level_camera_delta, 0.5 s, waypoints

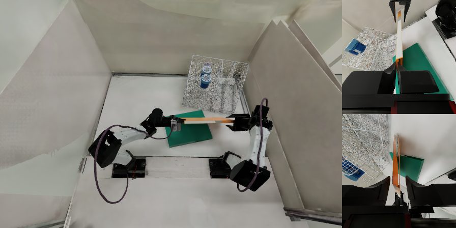R 364 788 390, -17 84 52, 1 53 -85, 48. L 87 780 390, 99 13 10, 1 53 -85, 2. Camera 966, 1 87 49, 100 -1 0

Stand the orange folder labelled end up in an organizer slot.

R502506507501501497452 L500500500500500500498
